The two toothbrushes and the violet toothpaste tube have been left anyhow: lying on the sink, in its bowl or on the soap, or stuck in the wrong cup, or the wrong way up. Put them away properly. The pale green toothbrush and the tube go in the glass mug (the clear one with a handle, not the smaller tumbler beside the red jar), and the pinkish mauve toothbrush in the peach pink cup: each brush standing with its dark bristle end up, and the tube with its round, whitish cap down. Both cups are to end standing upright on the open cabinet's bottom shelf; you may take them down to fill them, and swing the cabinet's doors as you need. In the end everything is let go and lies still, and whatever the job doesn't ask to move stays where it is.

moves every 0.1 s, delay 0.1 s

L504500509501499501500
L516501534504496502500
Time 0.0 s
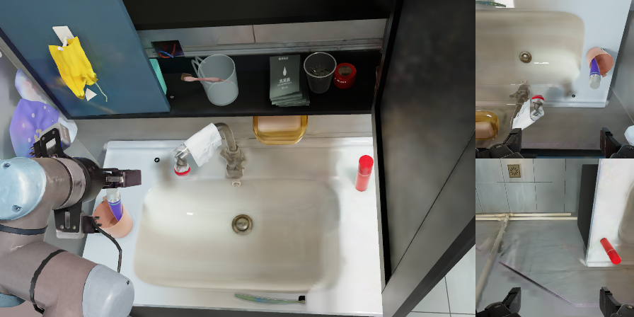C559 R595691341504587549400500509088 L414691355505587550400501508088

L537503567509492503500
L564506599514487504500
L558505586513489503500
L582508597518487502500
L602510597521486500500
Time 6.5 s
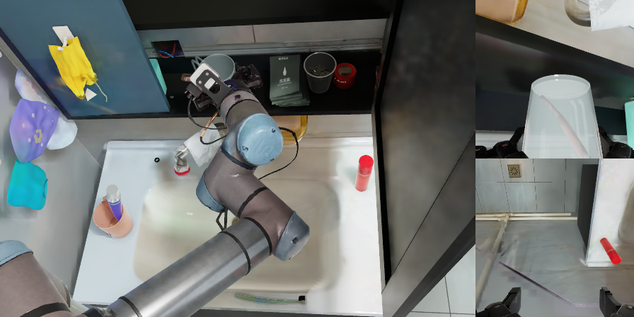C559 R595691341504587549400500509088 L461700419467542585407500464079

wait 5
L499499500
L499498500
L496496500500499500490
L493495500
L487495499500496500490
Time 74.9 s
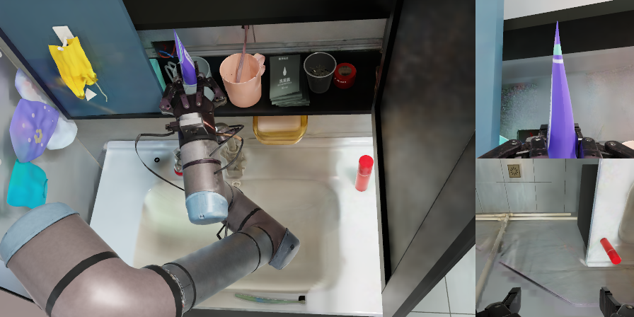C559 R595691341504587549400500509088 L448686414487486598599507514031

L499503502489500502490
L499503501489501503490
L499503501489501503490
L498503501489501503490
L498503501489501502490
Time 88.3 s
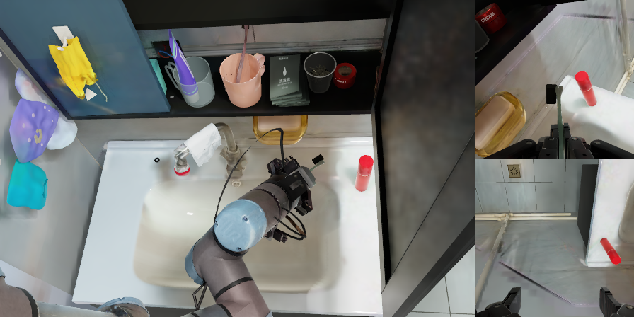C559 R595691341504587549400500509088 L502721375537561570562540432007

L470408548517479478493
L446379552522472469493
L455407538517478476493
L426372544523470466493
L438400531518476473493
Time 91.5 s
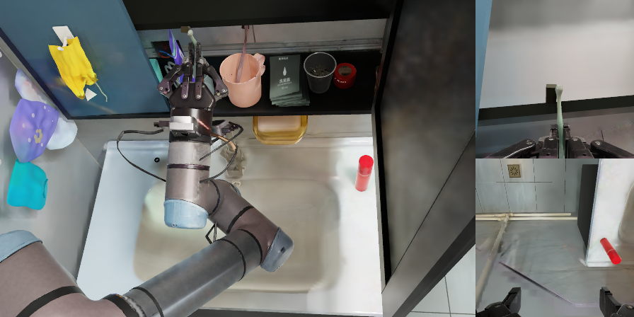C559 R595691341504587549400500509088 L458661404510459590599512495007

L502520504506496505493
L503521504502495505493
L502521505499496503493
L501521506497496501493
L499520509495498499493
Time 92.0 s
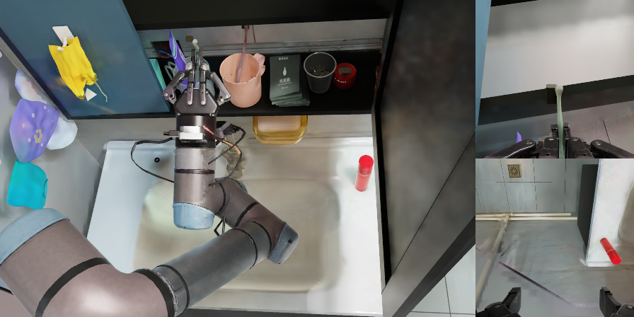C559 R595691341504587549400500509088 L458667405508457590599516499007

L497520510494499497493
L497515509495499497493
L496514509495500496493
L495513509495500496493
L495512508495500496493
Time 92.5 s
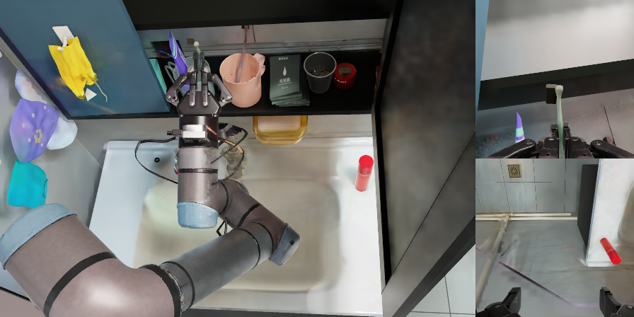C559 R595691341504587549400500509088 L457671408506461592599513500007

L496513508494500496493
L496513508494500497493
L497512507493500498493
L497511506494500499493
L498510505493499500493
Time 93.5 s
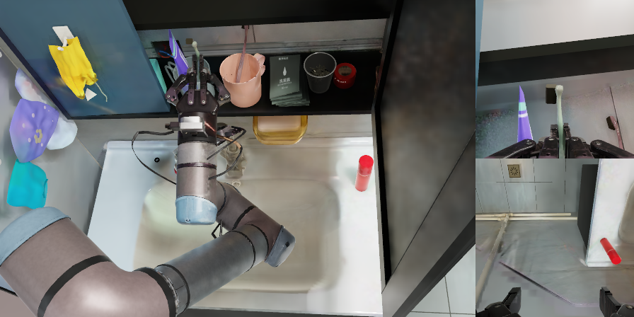C559 R595691341504587549400500509088 L456678412504473596599511499007

L501505502495500501493
L501505501496500501493
L501504501496500501493
L501504501496500501493
L501504501496500501493
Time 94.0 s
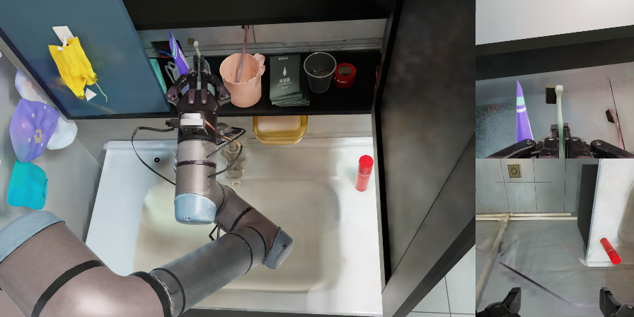C559 R595691341504587549400500509088 L456679412504478597599512499007

L501504501496500501493
L501504501496500501493
L501504501496500501493
L501504500496500501493
L502504500496500501493
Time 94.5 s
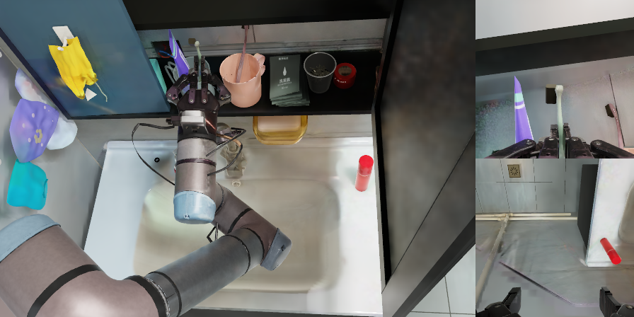C559 R595691341504587549400500509088 L456681413504482598599514499007

L502504500496500501493
L502504501496500501493
L501503500497500501493
L501502500
hold
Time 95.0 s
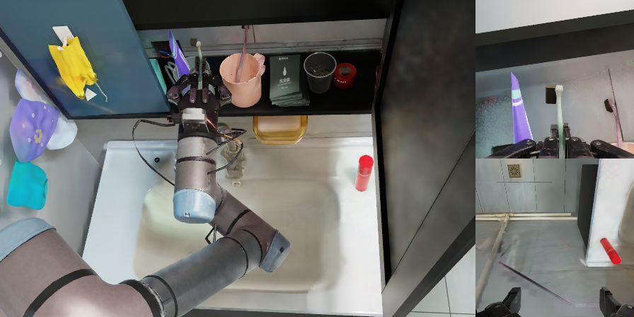C559 R595691341504587549400500509088 L456682413504485599599515498007

L501500499499500500523
L501500499500500500523
L501500499500500500523
L500500500500500500523
L500500500500500500513
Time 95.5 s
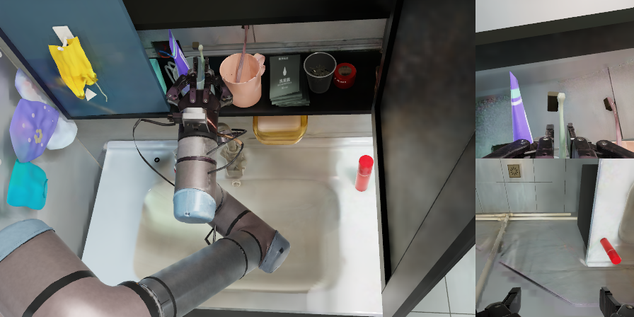C559 R595691341504587549400500509088 L456682413504486599599515498030

hold
hold
hold
hold
hold
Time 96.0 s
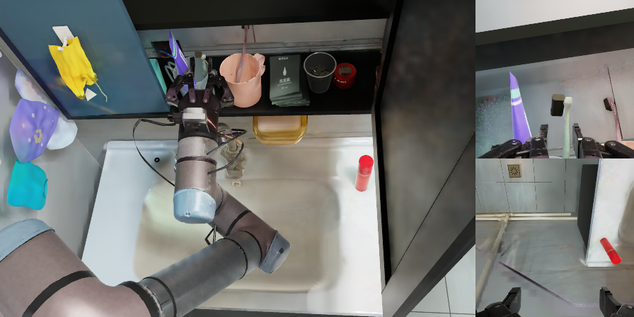C559 R595691341504587549400500509088 L456682413504486599599515498030

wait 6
L502501487
L503504459
L501508432500500499500
L499510426
L497509441
L497507461
L497504479
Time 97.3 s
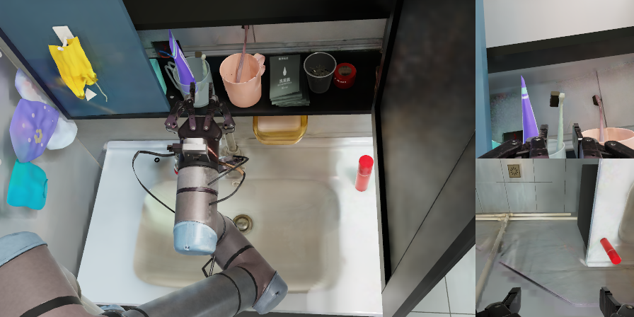C559 R595691341504587549400500509088 L456684396504486599599514498030

L499502489
L499501495
L500500497
hold
hold
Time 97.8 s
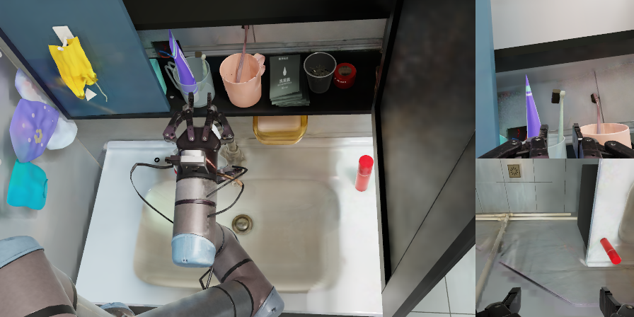C559 R595691341504587549400500509088 L456685393504486599599514498030

hold
hold
hold
hold
hold
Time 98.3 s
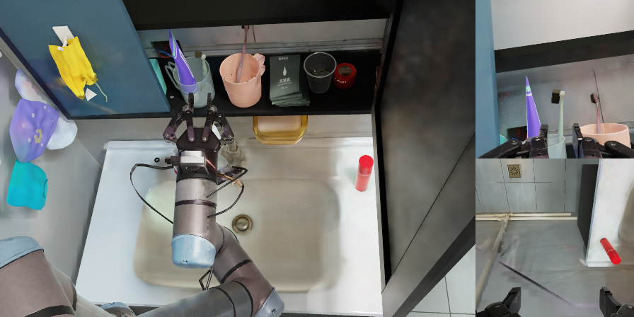C559 R595691341504587549400500509088 L456685393504486599599514498030

hold
hold
hold
hold
hold
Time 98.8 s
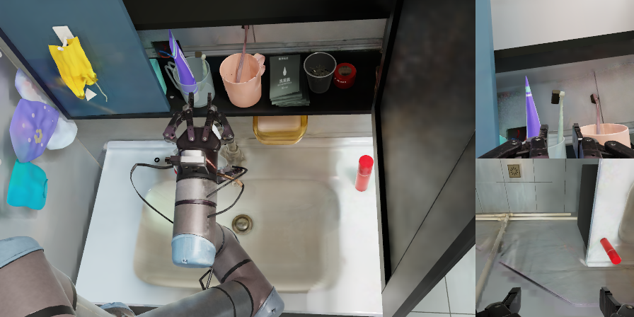C559 R595691341504587549400500509088 L456684393504486599599514498030

hold
hold
hold
hold
hold
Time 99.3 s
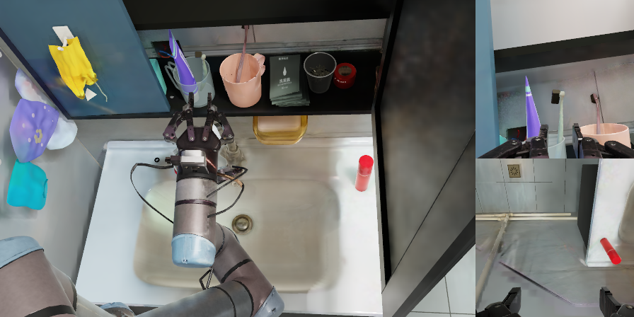C559 R595691341504587549400500509088 L456684393504486599599514498030

done
